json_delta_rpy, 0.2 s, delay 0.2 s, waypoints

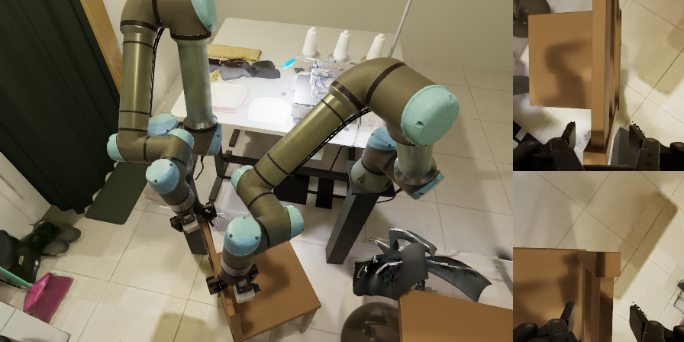R -480 98 61, -7 17 -98, -42 89 18, 60. L -289 213 64, 7 -17 -98, -43 89 -18, 60. Camera -765 -1 959, 63 5 -78, 8 -100 0

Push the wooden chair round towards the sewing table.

{"right": {"position": {"x": -2.7, "y": -0.5, "z": -22.9}, "rotation": {"roll": -0.3, "pitch": -0.6, "yaw": -0.5}}, "left": {"position": {"x": -0.7, "y": -3.8, "z": -22.6}, "rotation": {"roll": -0.2, "pitch": -0.7, "yaw": 0.0}}}
